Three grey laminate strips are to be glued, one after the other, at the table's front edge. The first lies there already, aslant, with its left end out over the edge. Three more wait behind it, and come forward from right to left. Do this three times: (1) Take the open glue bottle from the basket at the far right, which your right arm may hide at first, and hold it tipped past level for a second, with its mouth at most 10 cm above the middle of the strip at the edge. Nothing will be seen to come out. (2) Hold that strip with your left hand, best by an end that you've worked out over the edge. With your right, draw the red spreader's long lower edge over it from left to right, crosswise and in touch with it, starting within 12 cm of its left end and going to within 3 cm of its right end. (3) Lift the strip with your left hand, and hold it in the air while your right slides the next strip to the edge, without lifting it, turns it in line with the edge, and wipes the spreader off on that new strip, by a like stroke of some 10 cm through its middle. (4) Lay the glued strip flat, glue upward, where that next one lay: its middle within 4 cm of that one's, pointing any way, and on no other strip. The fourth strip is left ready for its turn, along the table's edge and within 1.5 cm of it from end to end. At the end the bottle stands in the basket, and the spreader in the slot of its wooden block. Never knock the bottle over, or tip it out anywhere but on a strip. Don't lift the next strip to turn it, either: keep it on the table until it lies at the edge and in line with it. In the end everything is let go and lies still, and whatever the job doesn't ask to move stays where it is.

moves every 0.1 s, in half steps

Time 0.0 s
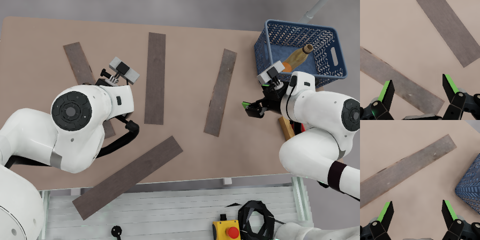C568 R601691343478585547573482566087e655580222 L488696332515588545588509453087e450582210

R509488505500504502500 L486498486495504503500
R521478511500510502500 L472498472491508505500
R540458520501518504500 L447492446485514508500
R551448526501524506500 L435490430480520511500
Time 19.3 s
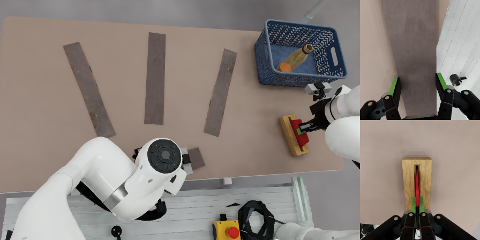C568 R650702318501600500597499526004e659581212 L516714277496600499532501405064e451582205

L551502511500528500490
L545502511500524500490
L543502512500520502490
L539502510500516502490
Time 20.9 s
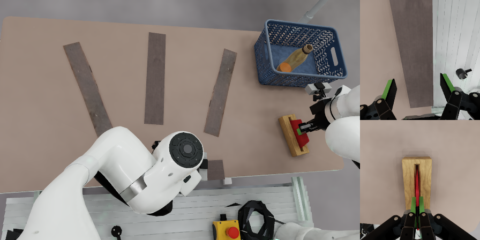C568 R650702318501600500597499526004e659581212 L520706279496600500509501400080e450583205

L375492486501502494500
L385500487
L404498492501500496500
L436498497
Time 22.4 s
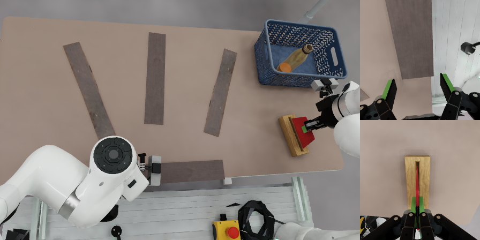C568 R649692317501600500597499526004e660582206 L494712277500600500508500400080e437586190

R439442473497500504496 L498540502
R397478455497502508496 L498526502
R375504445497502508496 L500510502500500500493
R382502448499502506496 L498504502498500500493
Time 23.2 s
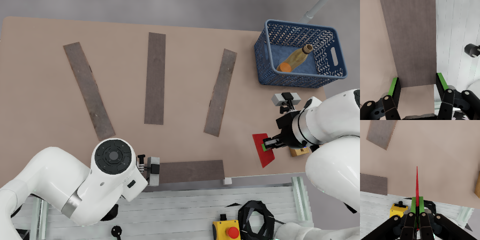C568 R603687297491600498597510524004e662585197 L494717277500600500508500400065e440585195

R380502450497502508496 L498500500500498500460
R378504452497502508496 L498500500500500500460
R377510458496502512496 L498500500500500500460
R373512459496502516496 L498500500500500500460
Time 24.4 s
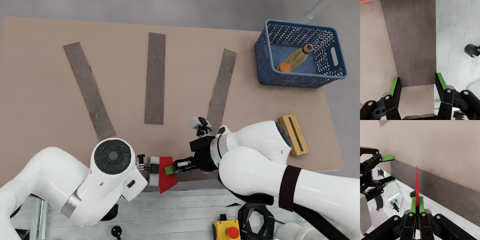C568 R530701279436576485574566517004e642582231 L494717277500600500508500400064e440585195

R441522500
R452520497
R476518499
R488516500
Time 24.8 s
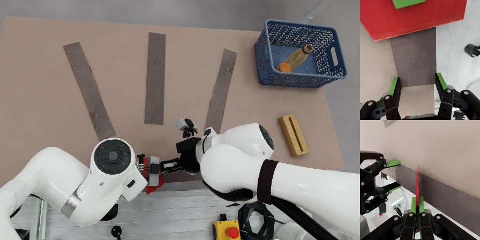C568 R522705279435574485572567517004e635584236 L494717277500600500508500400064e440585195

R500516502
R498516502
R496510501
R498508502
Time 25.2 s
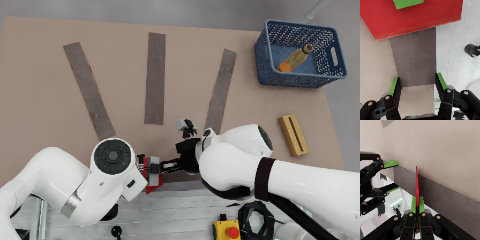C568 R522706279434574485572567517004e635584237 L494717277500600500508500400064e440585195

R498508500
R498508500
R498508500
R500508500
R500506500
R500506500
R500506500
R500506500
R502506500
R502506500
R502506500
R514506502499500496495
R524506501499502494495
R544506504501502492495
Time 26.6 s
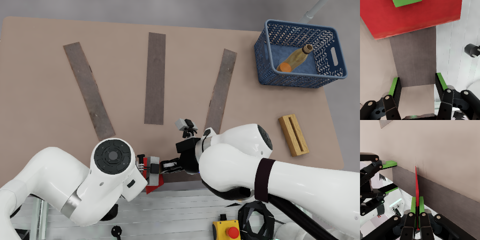C568 R524706279435575485573566516005e635584237 L494717277500600500508500400064e440585195

R556504504501502490495
R500500500500500500495
R500500500500500500495
R490502499
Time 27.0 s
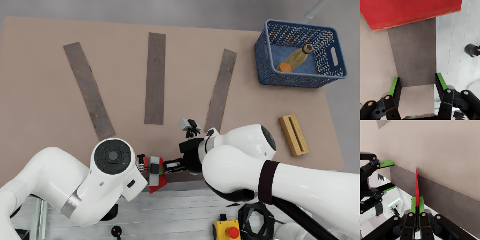C568 R525706279436576486574566516004e636584235 L494717277500600500508500400064e440585195

R506500501
R506500501
R506482501
R506464501
R494474499500498502495
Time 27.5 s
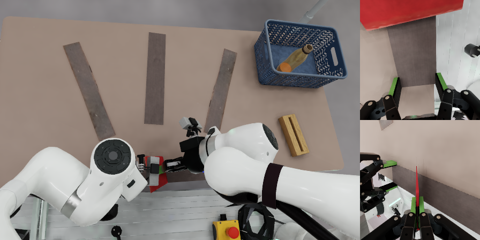C568 R525703279436576486574565517004e637584235 L494717277500600500508500400064e440585195

R482498495497498504496
R484522500
R488516502
R498504502
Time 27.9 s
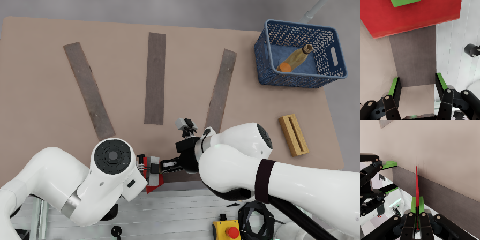C568 R523706279436575485573566516004e635584237 L494717277500600500508500400064e440585195

R500506498
R500504500
R500504500
R500504500
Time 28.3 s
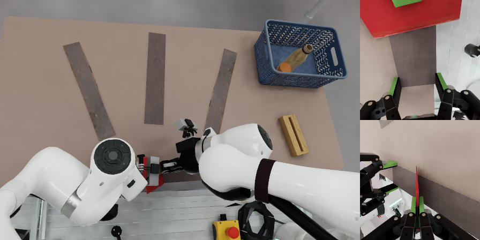C568 R523706279435575485573566516004e635584236 L494717277500600500508500400064e440585195

R500504500
R500504500
R500504500
R500504500
R500504500
R502504500
R502504500
R500504500
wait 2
R514504502
R526504502500502498495
R538506502501502494495
R544504502501502492495
R542504502501502492495
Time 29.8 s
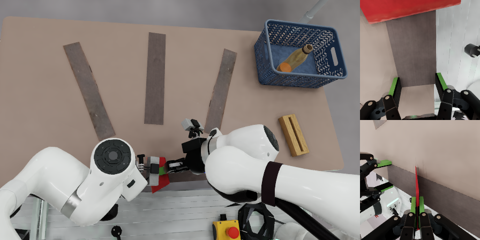C568 R528706280437577487575564515005e638583234 L494717277500600500508500400064e440585195

R544504502501502492495
R546504503501502490495
R546504503502500488495
R544504502501500490495
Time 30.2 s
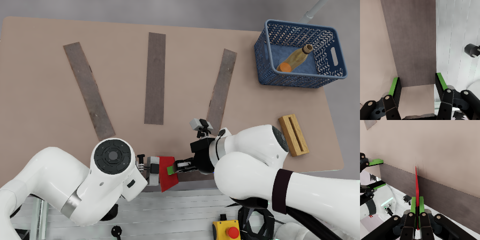C568 R535706280441580488579560515005e642582231 L494717277500600500508500400064e440585195

R544504502501502490495
R546506503499502490495
R546504501499502490495
R546506501499502490495
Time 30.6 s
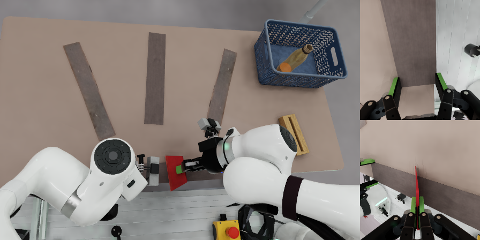C568 R542705281445583490582556514005e646581228 L494717277500600500508500400064e440585195

R546506501501502490495
R546506501502502488495
R548506501500502488495
R548506501499502490495
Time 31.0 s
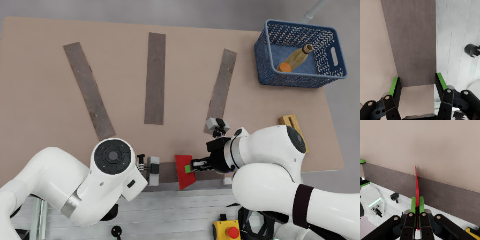C568 R549705282450586492585550513005e649581224 L494717277500600500508500400064e440585195

R546506501499502490495
R546506501499502490495
R546506501500502488495
R546506501500502488495
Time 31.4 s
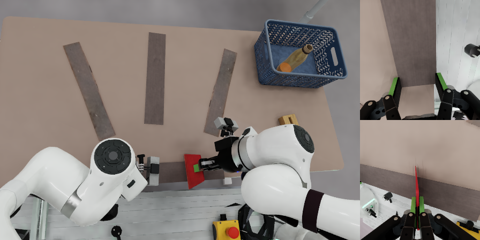C568 R556705283455589493588546512005e653581220 L494717277500600500508500400064e440585195

R546506501502502488495
R547506499501502490495
R549506499499502490495
R549506499499502490495
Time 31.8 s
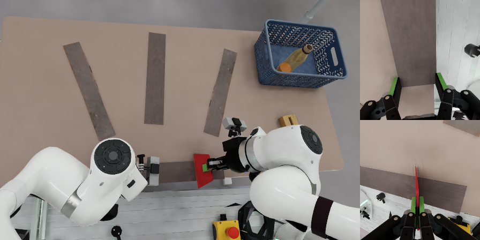C568 R563704283460591495591540511005e656581216 L494717277500600500508500400064e440585195

R546506501500502488495
R546506501500502488495
R547506499500502488495
R549506499499502490495
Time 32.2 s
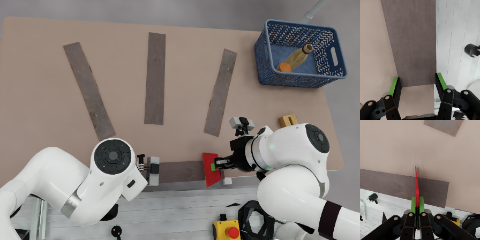C568 R570704284465594496593535510005e658581212 L494717277500600500508500400064e440585195

R549504499501502490495
R546504501502502488495
R546504501500502488495
R545504498499502490495
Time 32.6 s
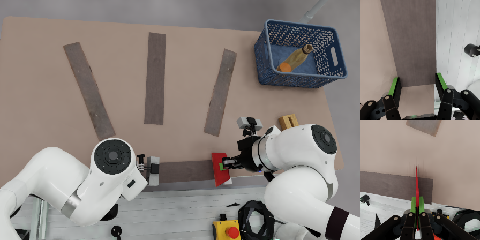C568 R577704284471596497595529510004e660582207 L494717277500600500508500400064e440585195

R546504501499504490495
R542504500501504490495
R536504499501502490495
R525504498
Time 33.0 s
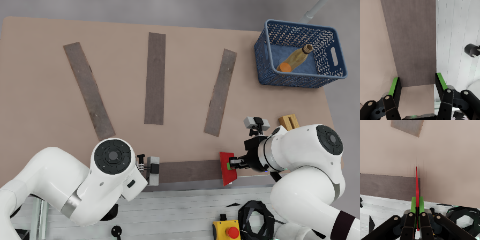C568 R583704285475597498597525508004e661583204 L494717277500600500508500400064e440585195

R515504496
R510504497
R510504497
R510504497
R510504497
R508504497
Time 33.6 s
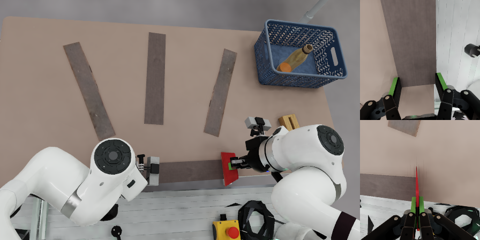C568 R584704285476597498597524508004e661583203 L494717277500600500508500400064e440585195

R507504497
R505504497
R505504497
R505504497
R505504497
R505504497
R505504497
R505504497
R505504497
R505504497
R510486497 L500498500
R514468500
R531436513501498496496 L500496500
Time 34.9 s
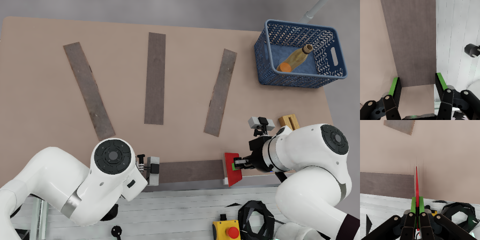C568 R587701285478598498597522509004e663584199 L494717277500600500508500400064e440585195

R537414526501494494496 L500496500
R575428541501492490496 L500496500
R599452553501492490496 L502496500
R615476559501492490496 L502478502
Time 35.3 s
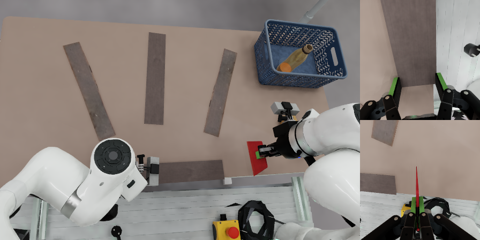C568 R605689294486599498598514514004e665587193 L494716277500600500508500400064e439585193

R613480559501490490496 L502460502
R612482561503490490496 L498428502500496500490
R614486561503492490496 L494412501500492500490
R612484563501492490496 L478430509500472500490
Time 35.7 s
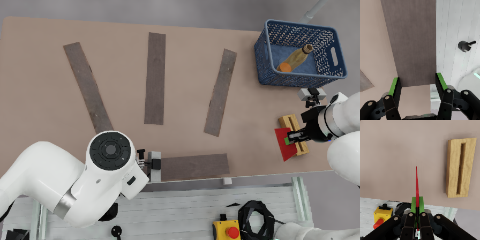C568 R630687306494600499598506520004e662586195 L493702277500600501515500401064e434589184

R612484563501492490496 L461460517498454500490
R601496557501492492496 L454486524500450500490
R588510549503492492496 L458486522500450500490
R546536531503496496496 L459486520500448500490
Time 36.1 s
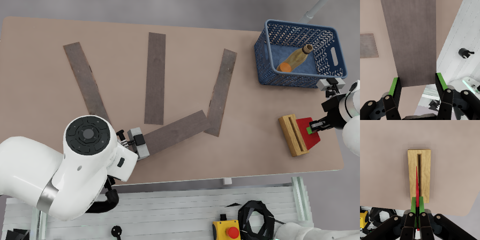C568 R650689315501600499597499525004e660583203 L483698282500600500551500414064e437591179

R516550518 L459488520500448500490
R497550508 L458488522502448500490
R497536508 L459488520500450502490
R497524506 L457488520500450502490
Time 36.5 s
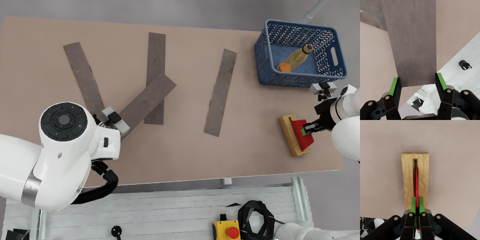C568 R651699316501600499597499526004e660582208 L474696286500600500580500440064e442591177

R499530506 L458486522500448500490
R499516508502500500526 L460488523500450500490
R499500508502500500526 L458490522500452500490
R499496506502500500524 L467490519500458500490
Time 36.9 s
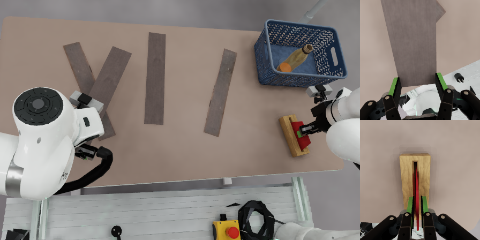C568 R651702316501600499597499526020e659581211 L465693290500600500596500473064e447590178

R497496508502500502514 L471492516500464500490
R497494508502500502505 L482494510500476502490
R497494508 L489496508500484502490
R497496504 L497498506500492500490
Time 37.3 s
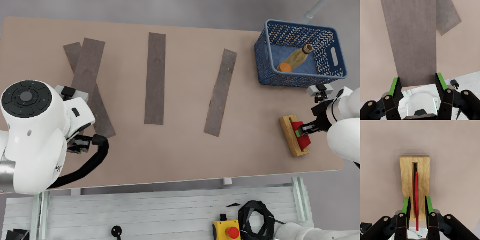C568 R651702317501600500597499526030e659581211 L461693292500600500599500489064e450590178

L499498504
hold
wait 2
R500480500
R500462500
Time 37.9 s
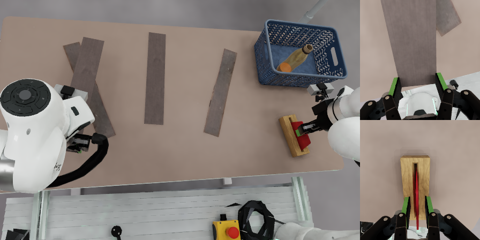C568 R651700317500600500597500526030e660582210 L461692292500600500599500490064e450589179

R491430505500502500540
R482416510500506500540
R441442544500516498540
R409478572500524498530
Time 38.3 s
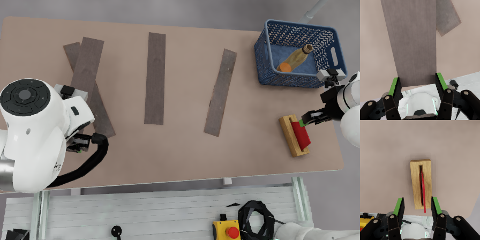C568 R643686323500600501598499518057e659582209 L461692292500600500599500490064e450589179

R388512589498526498521
R398510590500528500511
R403506585500528500500
R397514582500526500500
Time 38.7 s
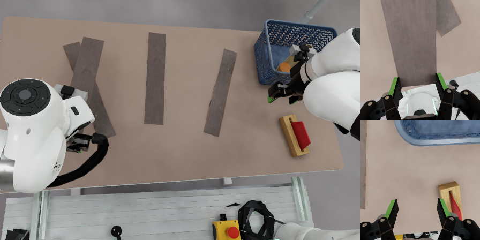C568 R620689341500600500600500497073e652581233 L461692292500600500599500490064e450589179

R397524584500526500500
R400522587500528498500
R405524583500526498500
R404530579500522498500
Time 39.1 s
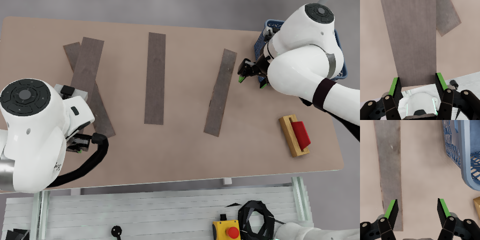C568 R599695358500600500598500478073e645587254 L461692292500600500599500490064e450589179

R426546566500514498500
R444554550500508498500
R469542530
R481528521
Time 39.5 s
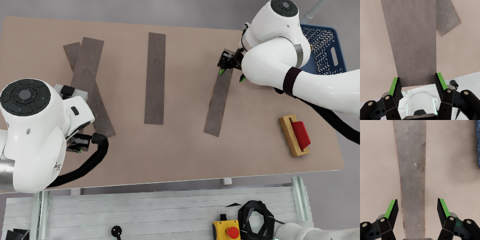C568 R588705367500600499596499473073e640595268 L461692292500600500599500490064e450589179

R493508509
R499502506
hold
hold
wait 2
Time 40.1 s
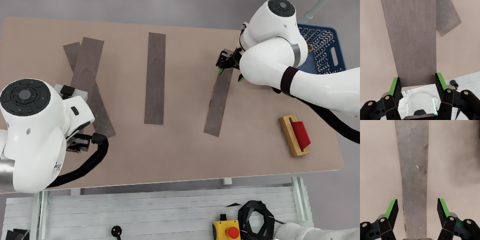C568 R588706367501600500596499473073e639596269 L461692292500600500599500490064e450589179

hold
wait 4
R496514499
R494528499
R492544503
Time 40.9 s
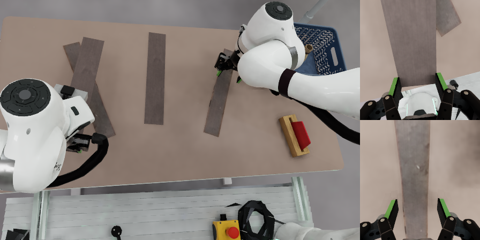C568 R587709367501600500596499473073e639597270 L461692292500600500599500490064e450589179

R493548505
R497536506
R499524504
R500510502500500500493
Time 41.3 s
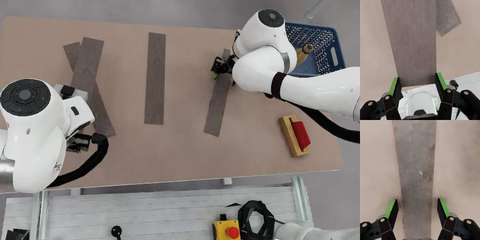C568 R586716368501600500596499473072e638599273 L461692292500600500599500490064e450589179

R500506500500500500493
R500504502500500500488
R500504502500500500494
R500502502500500500489
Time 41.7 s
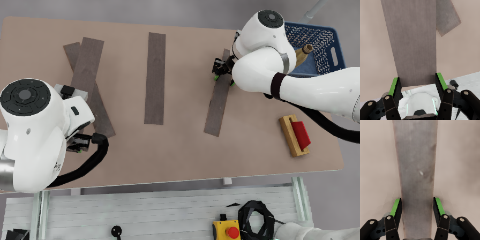C568 R586716368501600500596499473059e638599273 L461692292500600500599500490064e450589179

R500502502500500500494
R500500502500500500460
R502500500500500500460
R502500500500500500460
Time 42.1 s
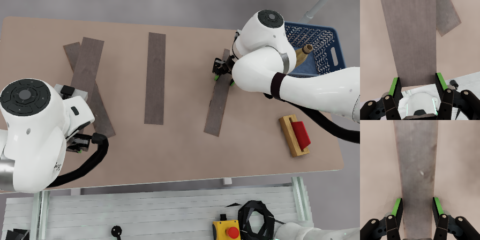C568 R586716368501600500596499473056e638599273 L461692292500600500599500490064e450589179

R500500500500500500460
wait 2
R500496500502500500490
R500490500504500499490
R494490487504504499490
R486492470504508499490
